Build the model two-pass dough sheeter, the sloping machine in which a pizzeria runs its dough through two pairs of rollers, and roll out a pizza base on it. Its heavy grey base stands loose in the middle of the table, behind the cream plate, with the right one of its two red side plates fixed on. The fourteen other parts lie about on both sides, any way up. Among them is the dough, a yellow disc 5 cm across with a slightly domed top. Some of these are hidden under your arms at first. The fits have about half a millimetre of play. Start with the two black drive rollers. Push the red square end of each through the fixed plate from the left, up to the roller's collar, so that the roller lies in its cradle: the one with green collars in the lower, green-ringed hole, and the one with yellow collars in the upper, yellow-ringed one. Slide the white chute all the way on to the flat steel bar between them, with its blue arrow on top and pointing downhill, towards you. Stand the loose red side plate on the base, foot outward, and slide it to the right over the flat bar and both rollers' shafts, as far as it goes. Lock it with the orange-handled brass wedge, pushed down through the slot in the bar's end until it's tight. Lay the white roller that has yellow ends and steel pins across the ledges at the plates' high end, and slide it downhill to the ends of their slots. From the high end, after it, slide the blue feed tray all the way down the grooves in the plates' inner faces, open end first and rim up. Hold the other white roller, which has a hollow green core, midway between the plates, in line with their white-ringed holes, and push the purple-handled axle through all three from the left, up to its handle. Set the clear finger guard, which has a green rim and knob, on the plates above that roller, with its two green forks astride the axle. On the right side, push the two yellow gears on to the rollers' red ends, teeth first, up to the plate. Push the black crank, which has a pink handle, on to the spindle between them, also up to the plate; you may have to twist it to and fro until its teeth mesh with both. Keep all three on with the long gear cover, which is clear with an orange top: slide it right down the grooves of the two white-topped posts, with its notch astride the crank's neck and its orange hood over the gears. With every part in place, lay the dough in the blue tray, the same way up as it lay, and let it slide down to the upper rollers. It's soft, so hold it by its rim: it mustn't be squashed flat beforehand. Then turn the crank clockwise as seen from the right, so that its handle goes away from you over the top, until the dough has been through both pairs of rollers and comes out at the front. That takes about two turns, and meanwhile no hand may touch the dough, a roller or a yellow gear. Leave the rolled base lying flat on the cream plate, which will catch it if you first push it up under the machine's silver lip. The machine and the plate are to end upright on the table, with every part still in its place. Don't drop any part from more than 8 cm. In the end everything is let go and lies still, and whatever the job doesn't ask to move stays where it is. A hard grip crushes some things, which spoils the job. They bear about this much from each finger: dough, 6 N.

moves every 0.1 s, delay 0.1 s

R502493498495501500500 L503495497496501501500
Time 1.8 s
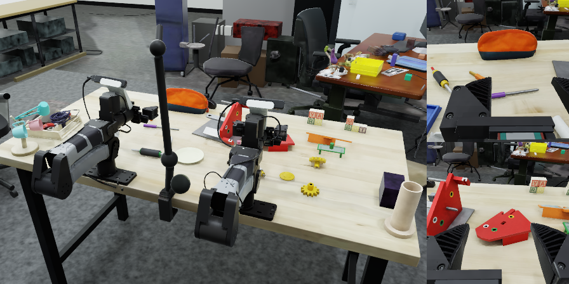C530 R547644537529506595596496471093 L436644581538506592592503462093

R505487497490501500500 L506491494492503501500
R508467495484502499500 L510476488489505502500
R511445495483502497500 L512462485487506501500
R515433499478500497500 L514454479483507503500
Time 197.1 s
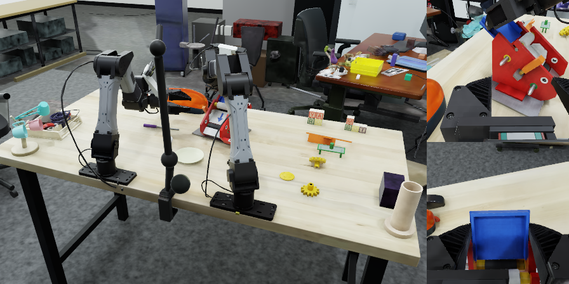C530 R524646613546555570584499446083 L480653603600505502502501400092

R493508493497498502500
R494508493497498502500
R494508494497498502500
R494508494497498502500
R493508494497498502500
R493506493497498502500
R492504492497498502500
R491503491497498502500
R490501491497498502500
R490502489497498502500
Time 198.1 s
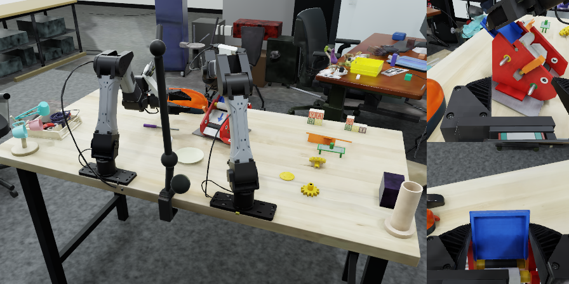C530 R524646613546555570584499445083 L480653603600505502502501400092

R489504488498497502500
R488506487498497502500
R488506486498498501500
R489506488498498502500
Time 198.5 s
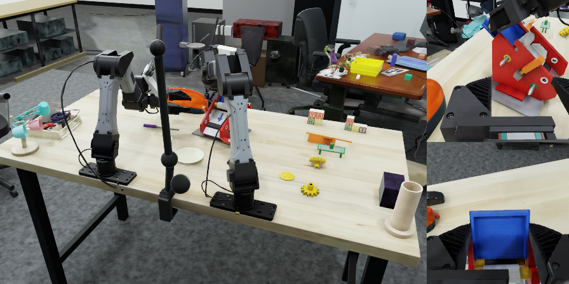C530 R523646612546555570584499446083 L480653603600505502502501400092

R490505488497498502500
R490505488497498502500
R490505488497498502500
R490505489497498502500
R490505489497498502500
R490505488497498502500
R490505489497498502500
R497501495499499502500 L494500499494498501477
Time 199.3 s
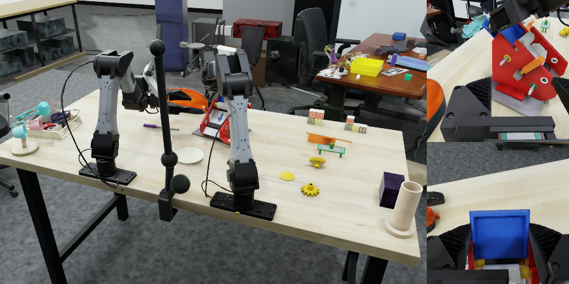C530 R523646612546555570584499446083 L480653603600505502502501400092

R504496502501500501500 L488501499488494502477
R504496502501500501514 L484500500482492503465
R503498501500500501511 L481497501480489503476
R496485497501500501506 L478496504476486503484
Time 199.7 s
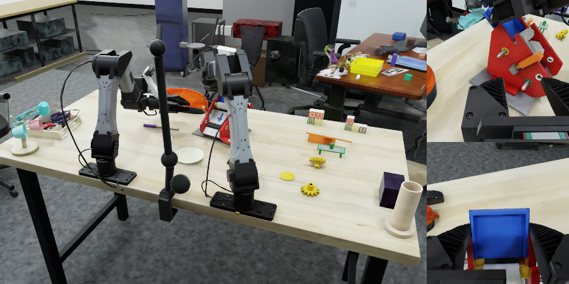C530 R523647611546555569584499446093 L478655602600509504506482402047

R491473492502500500500 L476498505471484504495
R481464485501498502500 L474498508467482505500
R472456479501495504500 L473495510468481505500
R454458470498489507500 L473494511469480505500
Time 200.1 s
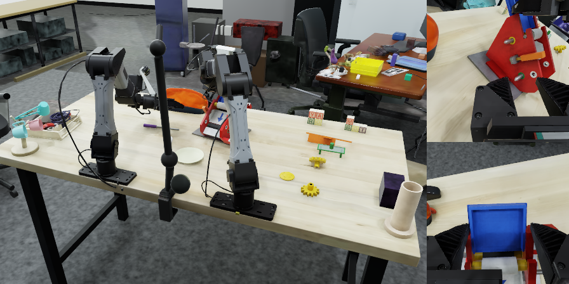C530 R521646606547559566584495445093 L471656602597519514522447418043

R439462466496484511500 L472493513469479504500
R431463467496483514500 L472493514469479504500
R428462465496483517500 L471493515469478505500
R428466468497485517477 L471493514469478505500
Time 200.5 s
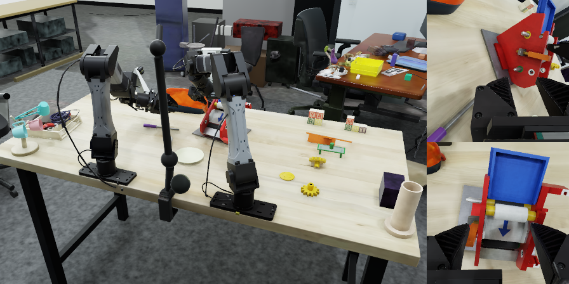C530 R502650591533576557593487464093 L463658602592533522539421452043

R429473468496487517477 L471493514470478505500
R431481468495489516473 L470497513469478505500
R432489469494490515484 L470502512467477506500
R436502473493491513492 L469502512467477506500
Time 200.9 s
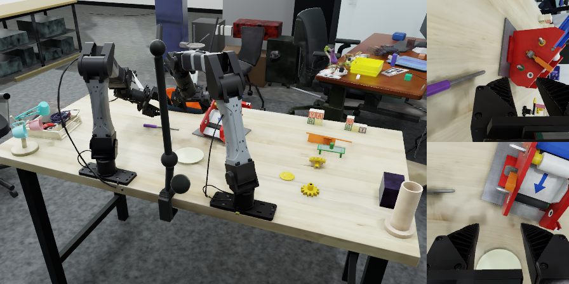C530 R481651577517586548598491481055 L455659603585548524550413496043

R439515475491492511500 L469502512467477507500
R447521479491494510500 L469505512467476507500
R452519482493495509500 L470508511467476508500
R463513490496497509500 L469509510467476508500
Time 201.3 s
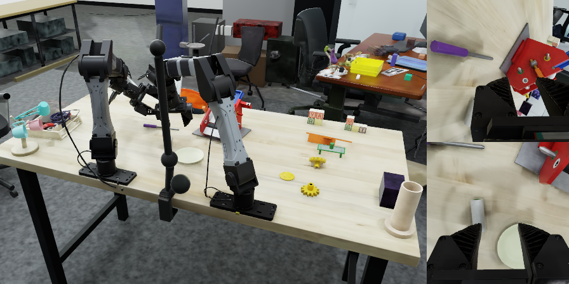C530 R465664566510593535599493491055 L448659605576562520552424538043

R470511497499499508500 L469509510466476509500
R480509505502500507500 L468509509466476510500
R489510508502501505500 L468509509467476510500
R494503506502501504500 L467509507467476511500
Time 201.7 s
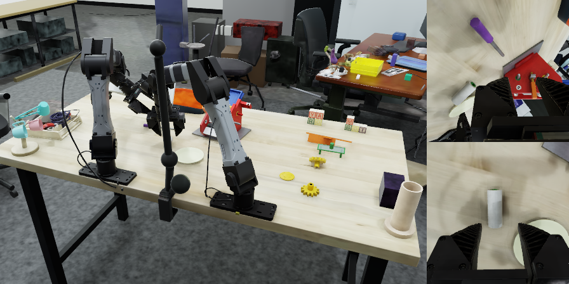C530 R459671565506595532600496493055 L440661606567574509545450574043

R495496506503501504500 L467510506467477511500
R495490507504501504500 L469511505470478511500
R495488507504501504500 L470512505473480511500
R495488507504501504500 L476515503478483510500
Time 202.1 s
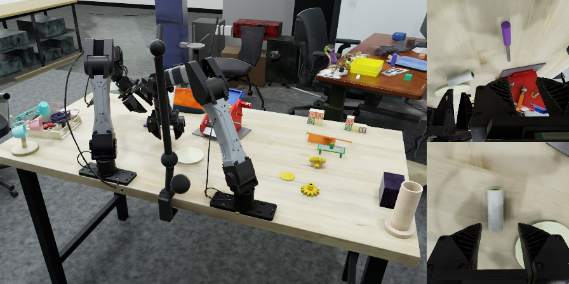C530 R459674565506595531600496493055 L433663608559580495531483593043

R495488507504501504500 L482518502482486509500
R496488506503501503500 L490522499488491507500
R497489504503501503500 L495523498493494505500
R497489504503501503500 L497516498496497504500
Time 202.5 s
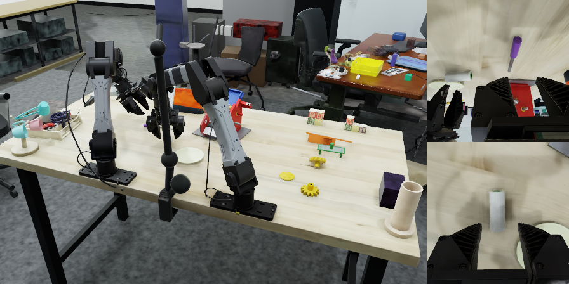C530 R459673565505595532600497493055 L430668610555583492522495597043

R497489503502501502500 L497512493495498502500
R499490502 L497509492495499502500
R499490502 L498509492496499502500
R498490502 L498509492496499502500
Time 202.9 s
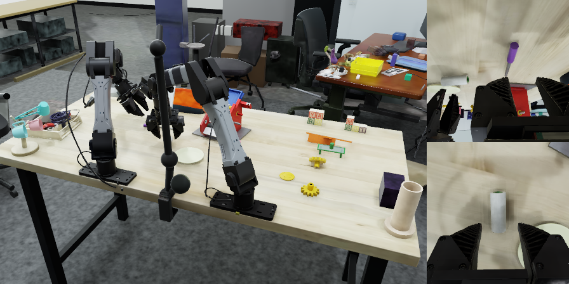C530 R458673566505594533600498492055 L430669611555583492521496598043

R498490502 L498508492496499502500
R498492502 L498505494497500501500
R499495501 L499503497
L499503498
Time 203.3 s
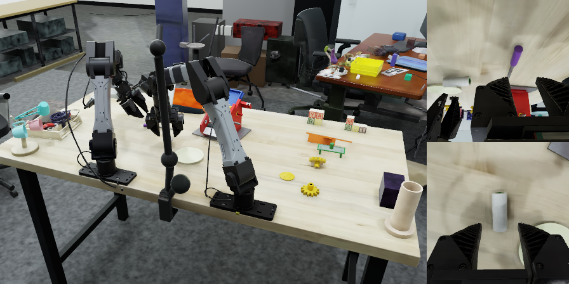C530 R458671566503594534600499492055 L429670609554584490521498598043

L499502498
hold
hold
hold
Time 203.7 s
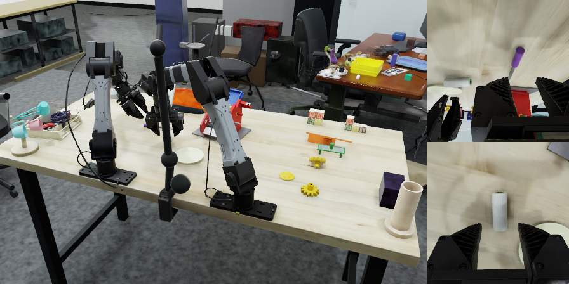C530 R458671566503594534600499492055 L429671609554584490521499598043

R501512502 L504509499
R501522504500499500500 L508518498499500500500
R501532505 L510524497
R507544500497499497500 L512526497
R509546497495499496500 L510522497
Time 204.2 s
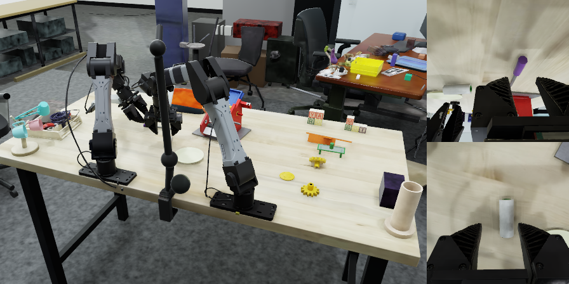C530 R455672570499592539600505492055 L431678608553584489521499598043

R511546496494499495500 L508516498
R511542494494499494500 L506508499
R510538492493498494500 L504502501
R510534492494498494500 L503500501
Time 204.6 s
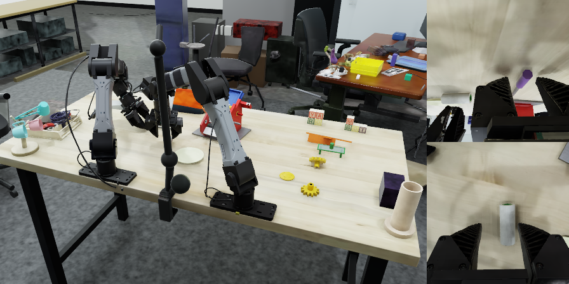C530 R456675570499592539600505491055 L432683607553584488521501598043

R509532492494498494500 L503499501
R510532493494499494500 L503499501
R510532492494499494500 L503499501
R509527493495499495500 L503499501
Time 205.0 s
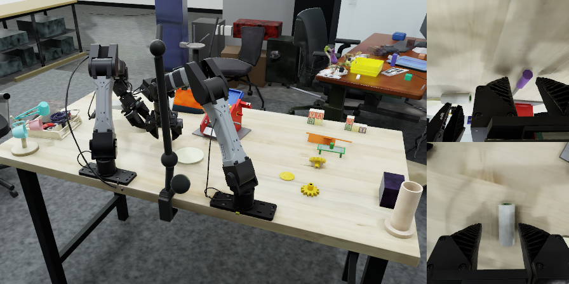C530 R457680569501593536600502492055 L433683607553584488521501598043

R506515496497499497500 L502499501
R501504500
hold
hold
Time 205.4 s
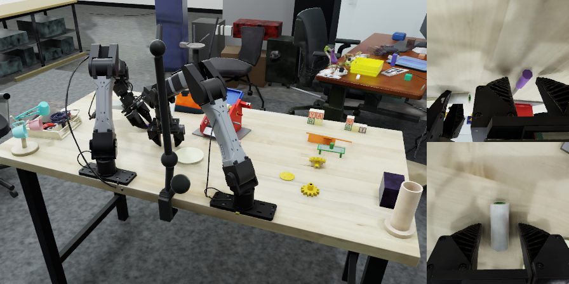C530 R458684568503594534600499493055 L433683607553584488521501598043

hold
R499499500500500501469 L501499500500500499460
R499499500500500501469 L501499500500500499460
R500500500500500500485 L500499500500500500480
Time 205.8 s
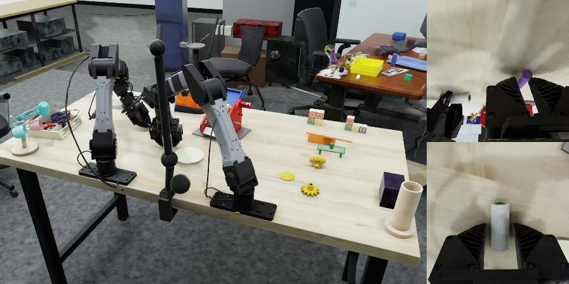C530 R458683568503594534600499493026 L433683607553584488521501598013

L500499500500500500487
L500499500500500500487
L500500501500500500487
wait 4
R498482502501500501500
R496465503503501503500
R504457505505494501500
R509451509508487501500
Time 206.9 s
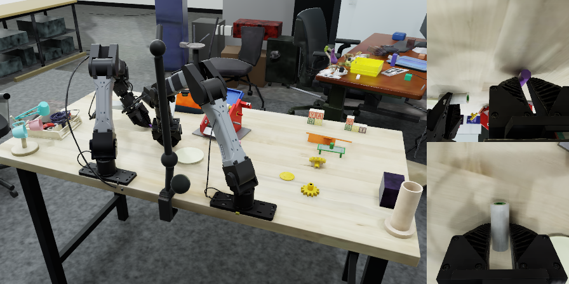C530 R459683567505595532600497494026 L433683607553584488520501598013

R522445511512477497500
R534445510514469493500
R540451508514463488500 L499487501
R543457507514460483500 L499474501501500500490
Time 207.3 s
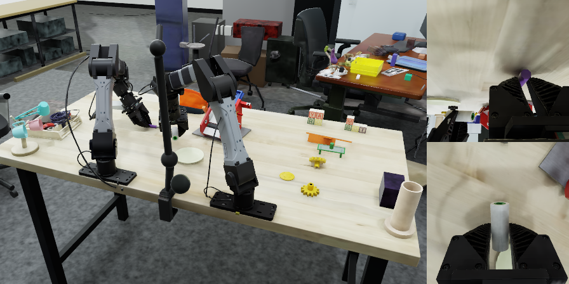C530 R469671570500591541598492517026 L433682607554583488520501598013

R542461506514459480500 L507467503505504498490
R541461505514459478500 L514465507510508497490
R540461505514460476500 L527464510517515493490
R539461505515461475500 L537463513522520490490
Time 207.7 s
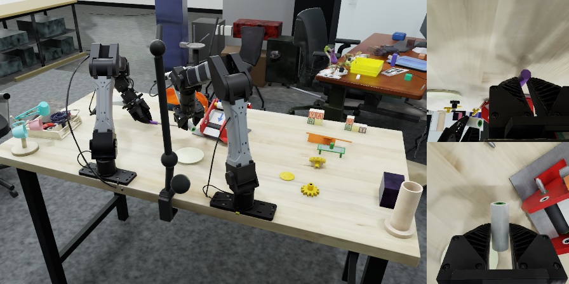C530 R483663572499586551582471550026 L437677608554583486526499597013

R536463505514464475500 L540462514525522488490
R534466504513467475500 L539461515525522488490
R528480507511475480500 L535465510522518489490
R524493509508481485500 L532469505519514491490
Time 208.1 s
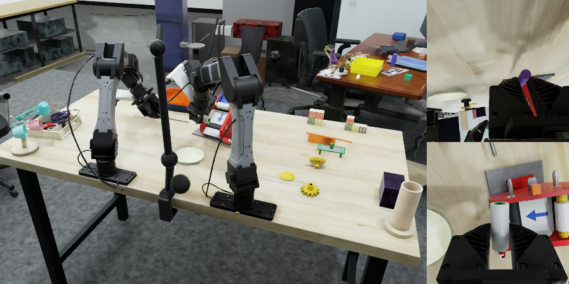C530 R495656575500580561554449567026 L449672611560579489544479587013

R517504507505488491500 L527477498513509493490
R512507505503492495500 L523481491508505495490
R505506504502495498500 L517486488504502497490
R502505503501497500500 L512488488503501498490
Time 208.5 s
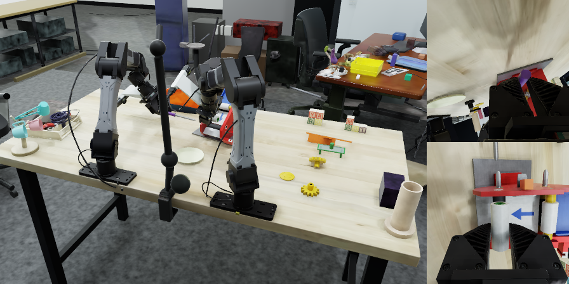C530 R501660578502577563543442569026 L457670611563577491549469581013

R499503502 L507487492502500498490
R498502500 L503485494502499498490
R497500499 L501485496503499498490
R497499500 L501485496503500498490
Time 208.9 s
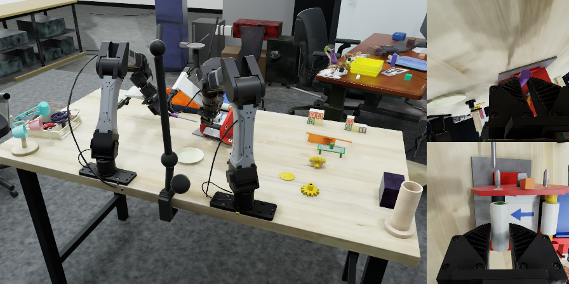C530 R501660578502577564542442570026 L458671610563577491549469581014

R497499500 L501485496503500498490
R497499500 L501485496503500498490
R498499500 L501487497503500498490
L501492498
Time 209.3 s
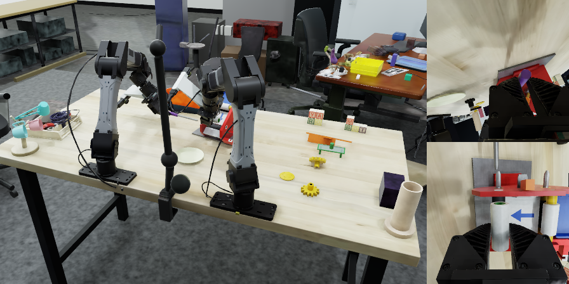C530 R501661578501577564542442570026 L458667610564577493549467581014

L501498499
hold
hold
hold
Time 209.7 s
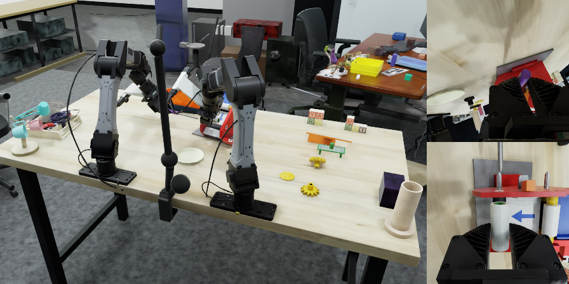C530 R501661578500577563542443570026 L458666609564576493549466580014

hold
R502503502 L502501499
R503507504 L504501498
R505511505 L505501497
R505514504 L506500496
R505516504 L506499496
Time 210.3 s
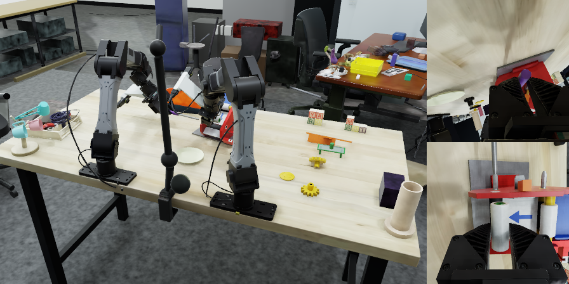C530 R502662580500576565543441569026 L460668609564576493549466581014

R504516504498500499500 L506498497
R502512502 L504497498
R501510501 L504498498
R501508502 L504498498
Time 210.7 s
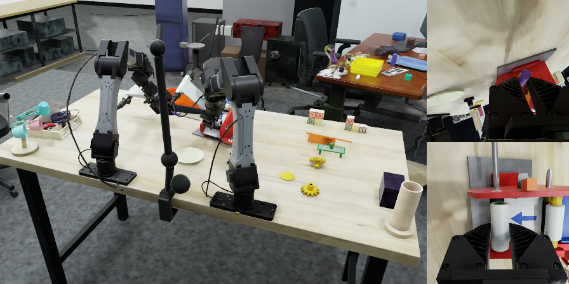C530 R503665581500577564543442569026 L461668608564576493549466581014

R502508503 L505498497
R502510502 L505498497
R502510502 L505497497
R501510502 L504497498
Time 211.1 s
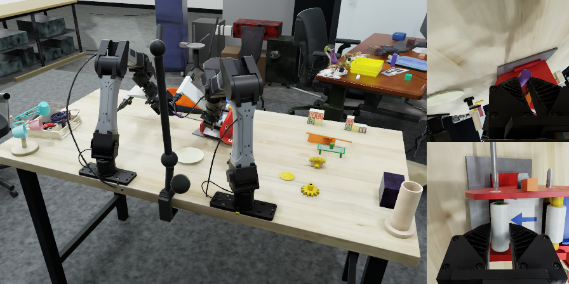C530 R504666582500576565544442569026 L463668607564576493549466581014

R501508501 L504497498
R500506500 L504498498
R500505500 L503498498
R500505499 L502498499
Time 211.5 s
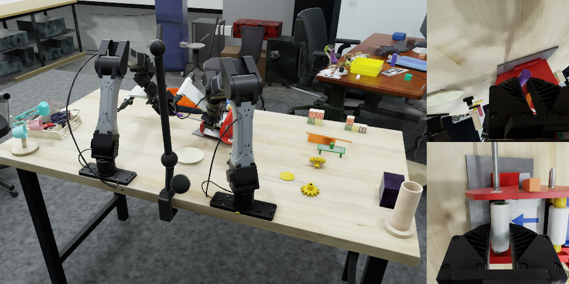C530 R504667583500576564543442569026 L464668606565576493549466581014

R500505499 L500498500
R500504499 L500498500
R500502500 L500498500
L500498500
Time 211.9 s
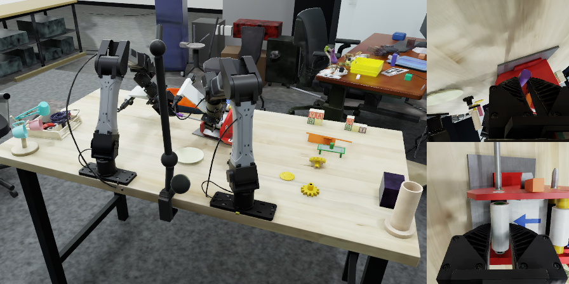C530 R504668582501577564543442569026 L464668606565576493548467581014

L500498500
hold
hold
hold
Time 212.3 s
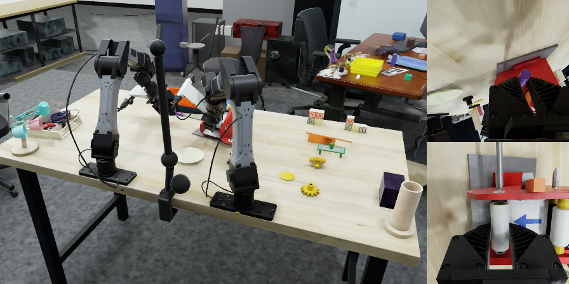C530 R504669582501577564543442570026 L464667606564576493549466580014

hold
L500501500501501501490
L502501500501501502490
L503501499
L503500499
L502500499
L502500499
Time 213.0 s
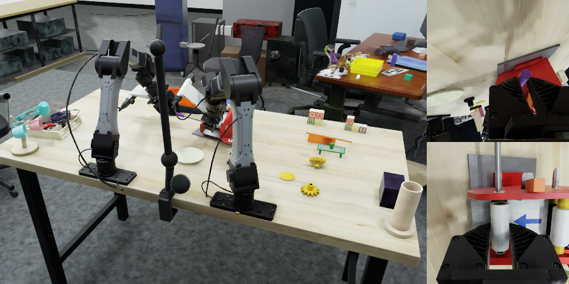C530 R504669582501577564543442570026 L465667605563577493550466580014

L502500498
L502500498
L503500497
L505501497
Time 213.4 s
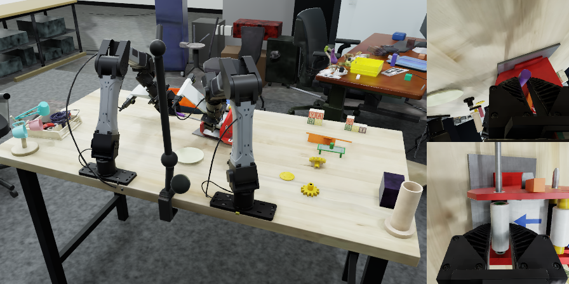C530 R504669582501577564543442570026 L466667605564577494550466580014

L505501496
L505501495
L504501495
L505501495
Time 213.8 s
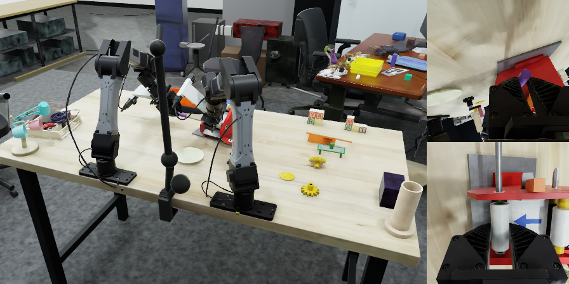C530 R504669582501577564543442570026 L468667604564577494550465580014

L505501495
L505501495
L503501497
L501501498
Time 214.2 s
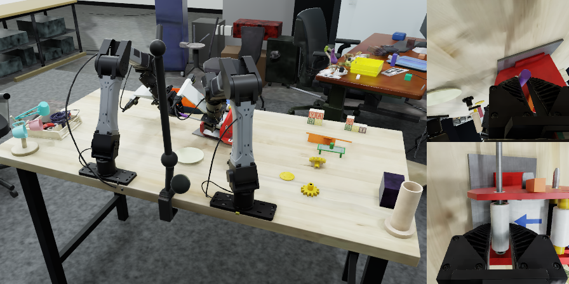C530 R504669582500577563543442570026 L470667603563577494550466580014

hold
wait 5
L502501498
L504501496
L506501496
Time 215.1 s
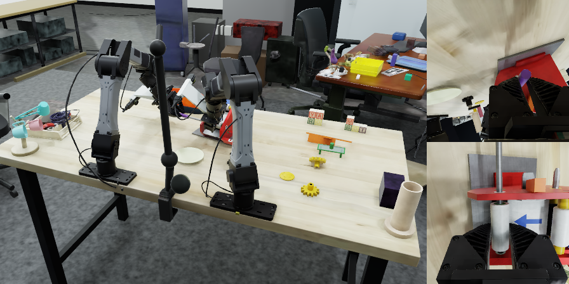C530 R504669582500577563543442570026 L470667602563577494549466580014

L507501495
L507501495
L506501495
L507501495
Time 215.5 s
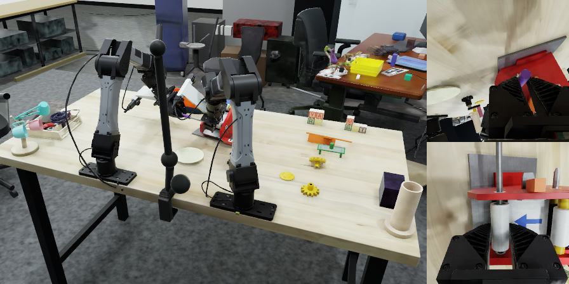C530 R504669582500577563543443570026 L473667601563577494549466580014

L507501495
L507501495
L507501495
L507501495
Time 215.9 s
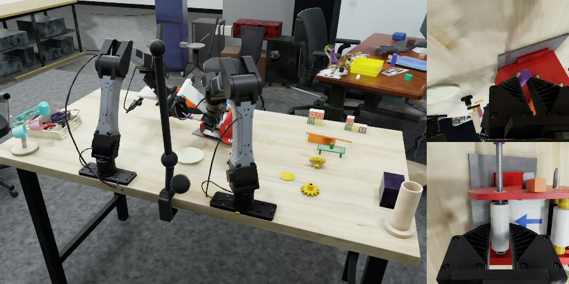C530 R504669582501577563543443570026 L475667599563577494550466580014

L507501495
L507501495
L507501495499500500490
L507501495
